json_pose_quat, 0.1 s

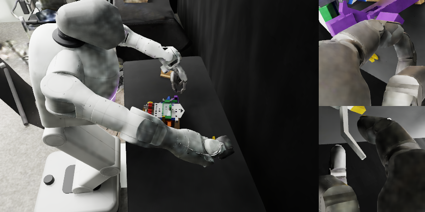R 612 -215 96, 4 48 -88, -100 9 0, 26, tips -46 -78 197, -43 -110 197, -24 -78 97, -5 -82 91, 16 -87 80. L 479 159 106, -34 -57 -75, 90 4 -44, 0, tips -37 92 187, -39 96 189, -25 77 99, -5 79 94, 14 83 85. Camera 259 -829 1058, 8 68 -73, 99 -12 0
{"right": {"position": [0.612, -0.215, 0.096], "rotation": [0.183, -0.655, 0.714, 0.168], "gripper": 0.026, "thumb": [-0.046, -0.078, 0.197], "index": [-0.043, -0.110, 0.197], "middle": [-0.024, -0.078, 0.097], "ring": [-0.005, -0.082, 0.091], "little": [0.016, -0.087, 0.080]}, "left": {"position": [0.479, 0.159, 0.106], "rotation": [0.054, 0.599, 0.718, -0.350], "gripper": 0.000, "thumb": [-0.037, 0.092, 0.187], "index": [-0.039, 0.096, 0.189], "middle": [-0.025, 0.077, 0.099], "ring": [-0.005, 0.079, 0.094], "little": [0.014, 0.083, 0.085]}}

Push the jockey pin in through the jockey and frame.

{"right": {"gripper": 0.028, "thumb": [-0.045, -0.078, 0.197]}, "left": {"position": [0.480, 0.159, 0.102], "rotation": [0.052, 0.600, 0.718, -0.348]}}
